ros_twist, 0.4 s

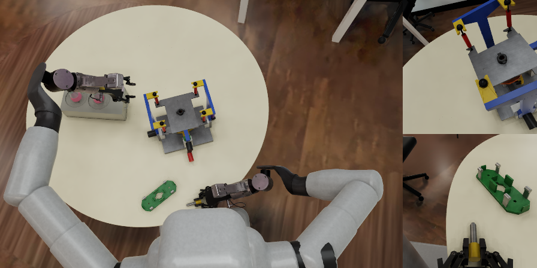R 204 11 13, -11 91 -40, 99 12 0, 15. L 588 202 221, 17 -66 -73, -94 13 -33, 36. Camera 63 -4 1176, 33 -2 -94, -11 -99 -2

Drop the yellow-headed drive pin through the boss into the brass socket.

right_twist: {linear: {x: -0.001, y: -0.001, z: 0.049}, angular: {x: -0.01, y: 0.01, z: 0.02}}
right_gripper: {position: 0.000}
left_twist: {linear: {x: 0.000, y: 0.000, z: 0.000}, angular: {x: 0.00, y: 0.00, z: 0.00}}
left_gripper: {position: 0.037}
